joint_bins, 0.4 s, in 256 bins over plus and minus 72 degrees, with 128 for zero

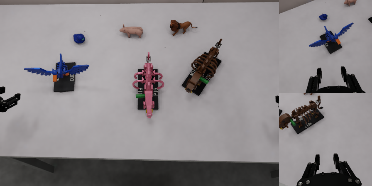R joints 116 102 -119 -116 78 43 9, 417 -409 207, 68 24 -69, 33 -94 0, 32. L joints -107 103 107 -112 -76 43 -15, 452 360 206, 66 -30 -69, -42 -91 0, 45. Camera 156 -5 848, 41 0 -91, -3 -100 -1

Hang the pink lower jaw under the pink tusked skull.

done
